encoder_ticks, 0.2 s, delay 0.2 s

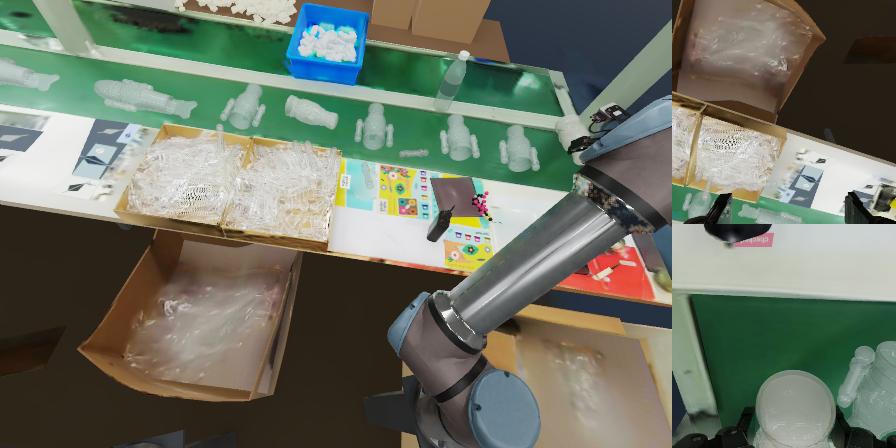R joints 26 -50 79 -143 -69 -42, 557 -929 120, 49 -18 -85, 30 95 -3, 62. L joints 72 -127 112 -103 -82 -15, 373 365 430, 49 -1 -87, 0 100 -1, 88. Camera 73 -3 757, 47 -18 -86, -21 -97 9
2344,1478,2952,426,1259,1570,62,2872,607,3319,879,1114,1876,88

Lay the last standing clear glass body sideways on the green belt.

2330,1553,2971,310,1303,1592,22,2872,607,3319,879,1114,1876,88
